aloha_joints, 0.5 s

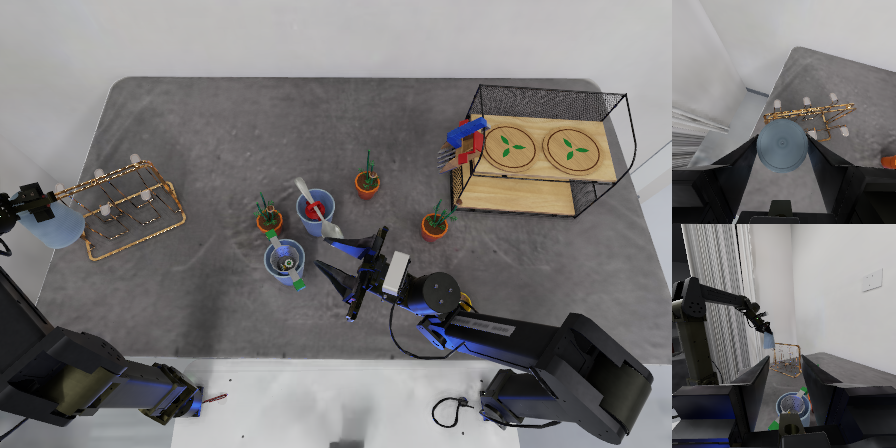R joints 48 84 25 76 -20 9, 225 27 255, 35 90 25, 94 -34 -9, 39. L joints 49 88 90 -55 22 22, 309 557 256, 62 19 -76, 32 -95 3, 62. Camera -7 2 887, 41 1 -91, 1 -100 -1
[0.861, 1.531, 1.569, -0.953, 0.387, 0.387, 0.65, 0.837, 1.470, 0.430, 1.334, -0.351, 0.153, 0.41]

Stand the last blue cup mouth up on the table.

[0.715, 1.559, 1.786, -1.313, 0.340, 0.160, 0.22, 0.837, 1.470, 0.430, 1.334, -0.351, 0.153, 0.43]
